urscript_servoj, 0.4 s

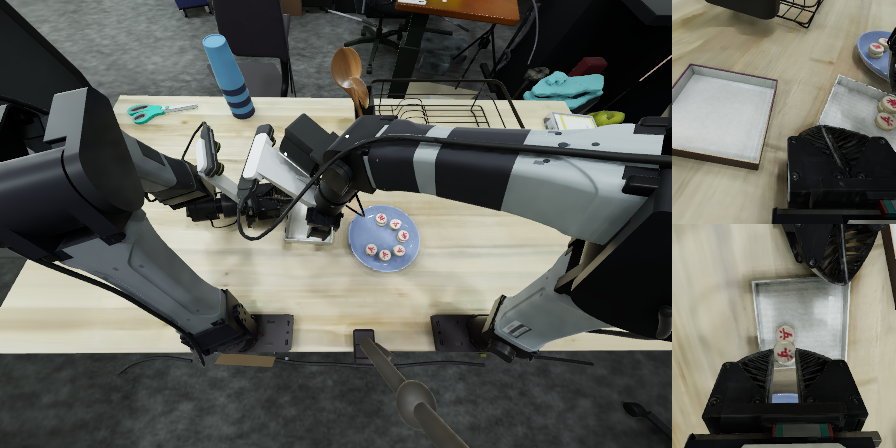R joints 54 109 82 -48 -7 -30, 230 105 63, 5 28 -96, 99 -10 3, 23. L joints 22 114 47 -33 72 93, 308 178 31, 31 -90 -30, -92 -36 12, 0. Camera 21 65 525, 40 -1 -92, 0 -100 2
servoj([0.9357, 1.8967, 1.4287, -0.8361, -0.1230, -0.5182]) # right
rq_move(191) # right
servoj([0.3854, 1.9916, 0.8288, -0.5734, 1.2593, 1.6164]) # left
rq_move(255) # left

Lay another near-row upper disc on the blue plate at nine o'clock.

servoj([0.8900, 1.6019, 1.0698, -0.7848, 0.0126, 0.0384]) # right
rq_move(211) # right
servoj([0.3882, 1.9933, 0.8222, -0.5781, 1.2333, 1.6112]) # left
